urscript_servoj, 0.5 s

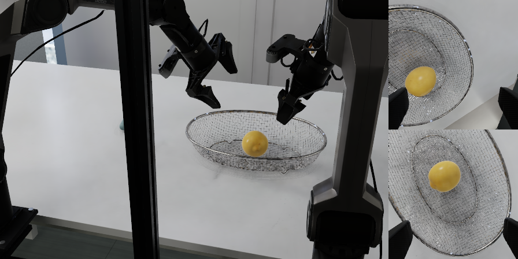R joints 7 92 -67 22 56 -77, 342 -198 156, 24 31 -92, 94 -33 13, 99. L joints -39 111 -90 -17 39 -103, 392 -36 160, 36 -46 -81, 86 -16 48, 99. Camera -574 -240 578, 85 24 -47, 27 -96 0
servoj([0.1157, 1.6024, -1.1654, 0.3856, 0.9829, -1.3501]) # right
rq_move(1) # right
servoj([-0.6783, 1.9327, -1.5701, -0.2968, 0.6888, -1.7984]) # left
rq_move(2) # left

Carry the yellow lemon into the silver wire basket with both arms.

halt
